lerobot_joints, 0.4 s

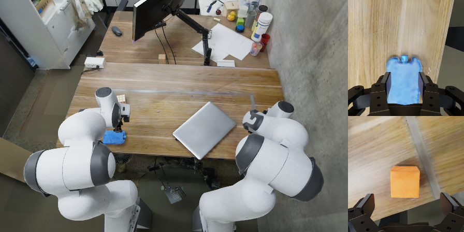R joints 6 -2 -37 -147 -3 146 -54, 380 -481 130, 0 0 -100, -35 -94 0, 85. L joints 14 -10 -7 -153 -2 143 48, 406 302 150, -1 0 -100, -100 -10 1, 38. Camera -118 -31 1207, 50 3 -87, 5 -100 0
{"right_j1.pos": 5.8, "right_j2.pos": -2.2, "right_j3.pos": -37.4, "right_j4.pos": -147.4, "right_j5.pos": -2.7, "right_j6.pos": 145.6, "right_j7.pos": -53.9, "right_grip.pos": 100, "left_j1.pos": 14.5, "left_j2.pos": -10.3, "left_j3.pos": -7.5, "left_j4.pos": -153.1, "left_j5.pos": -1.7, "left_j6.pos": 142.6, "left_j7.pos": 47.7, "left_grip.pos": 44}

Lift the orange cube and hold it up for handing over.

{"right_j1.pos": 6.2, "right_j2.pos": 5.1, "right_j3.pos": -36.3, "right_j4.pos": -147.6, "right_j5.pos": 6.2, "right_j6.pos": 151.5, "right_j7.pos": -59.5, "right_grip.pos": 100, "left_j1.pos": 13.9, "left_j2.pos": -10.1, "left_j3.pos": -6.7, "left_j4.pos": -152.2, "left_j5.pos": -7.8, "left_j6.pos": 141.2, "left_j7.pos": 52.6, "left_grip.pos": 49}
